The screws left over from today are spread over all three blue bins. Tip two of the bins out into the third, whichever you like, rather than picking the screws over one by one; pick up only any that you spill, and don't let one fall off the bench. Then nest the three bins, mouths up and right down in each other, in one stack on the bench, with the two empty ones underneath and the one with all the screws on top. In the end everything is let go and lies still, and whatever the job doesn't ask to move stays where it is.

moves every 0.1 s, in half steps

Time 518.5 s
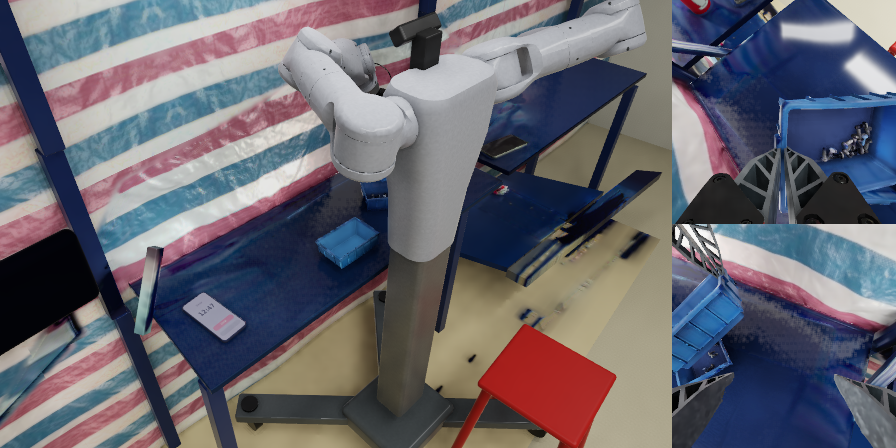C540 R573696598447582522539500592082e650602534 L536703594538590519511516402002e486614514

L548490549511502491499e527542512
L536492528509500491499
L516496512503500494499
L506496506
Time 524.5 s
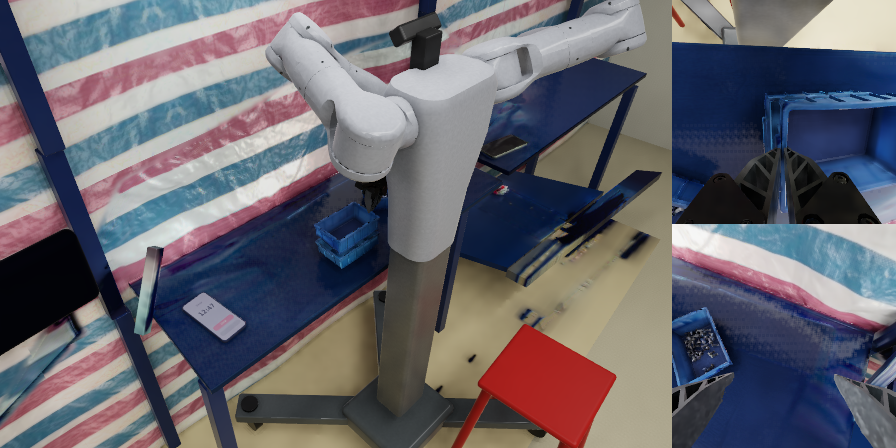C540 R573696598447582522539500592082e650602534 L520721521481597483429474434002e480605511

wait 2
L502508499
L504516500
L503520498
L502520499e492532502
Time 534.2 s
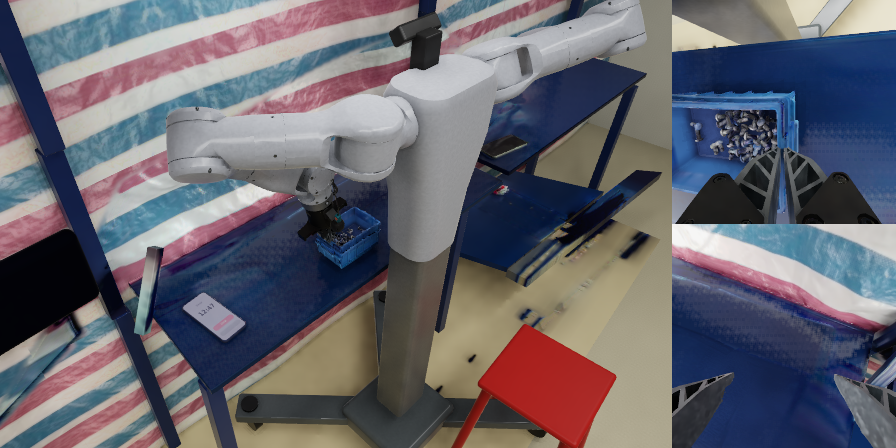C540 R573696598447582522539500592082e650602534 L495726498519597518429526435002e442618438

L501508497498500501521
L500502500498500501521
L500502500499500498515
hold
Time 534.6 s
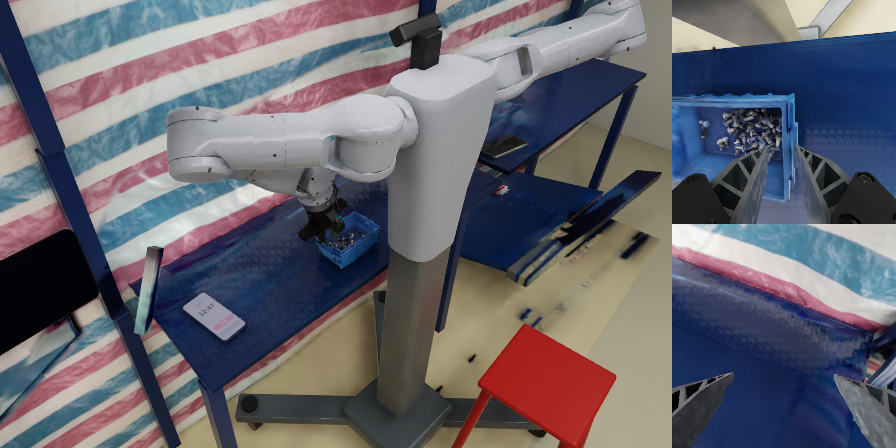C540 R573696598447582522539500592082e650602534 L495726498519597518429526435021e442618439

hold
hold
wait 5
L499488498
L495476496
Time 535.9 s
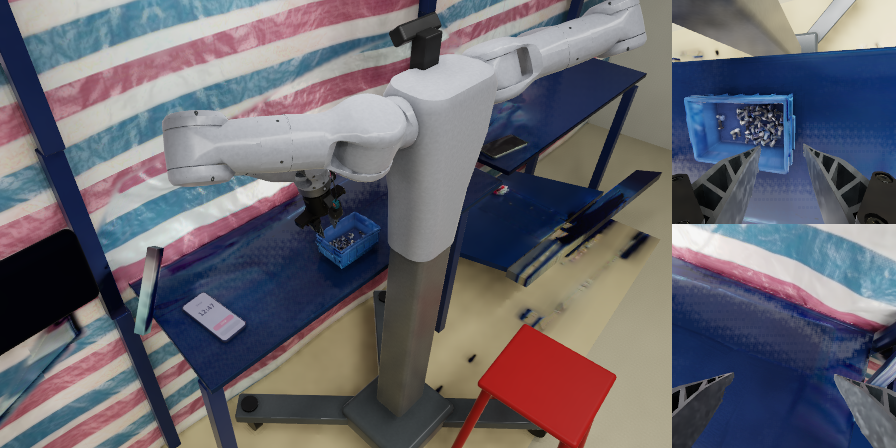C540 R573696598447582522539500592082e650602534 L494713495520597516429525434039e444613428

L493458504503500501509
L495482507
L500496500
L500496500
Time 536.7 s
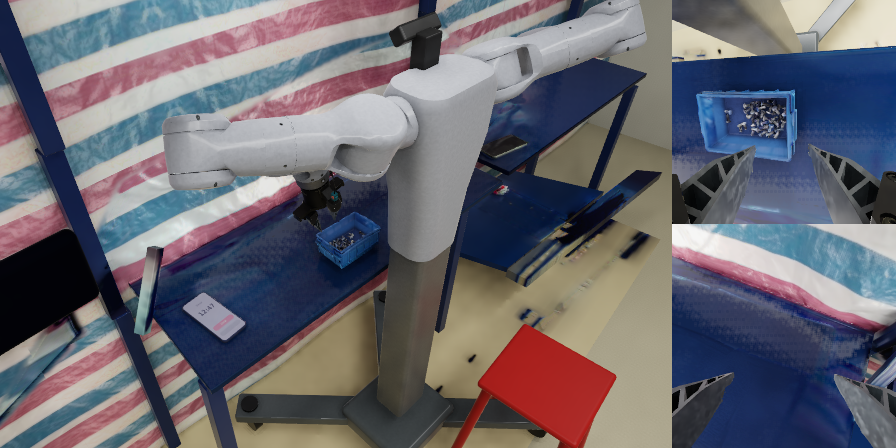C540 R573696598447582522539500592082e650602534 L493709496519597517429526434044e446612425

hold
hold
hold
hold
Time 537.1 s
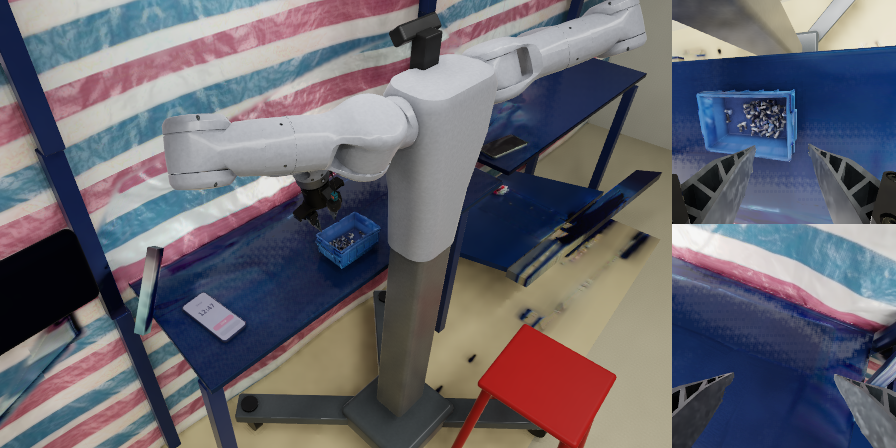C540 R573696598447582522539500592082e650602534 L493709496519597517429526434044e446612425

hold
hold
hold
hold
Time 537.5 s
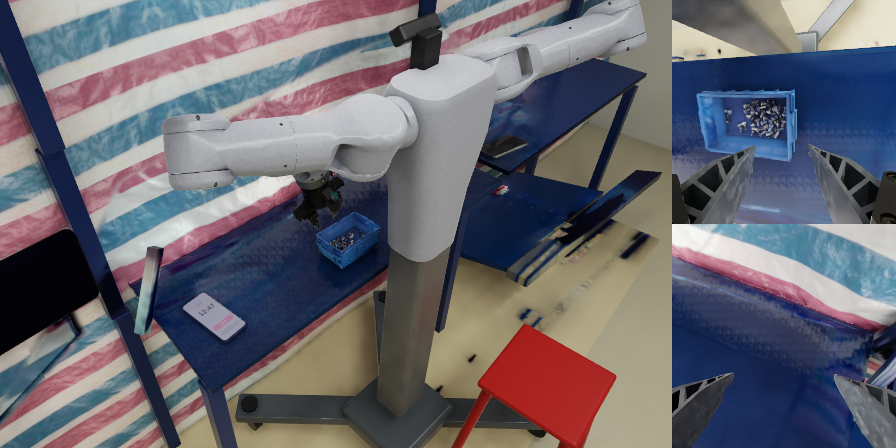C540 R573696598447582522539500592082e650602534 L493709496519597517429526434044e446612425

done
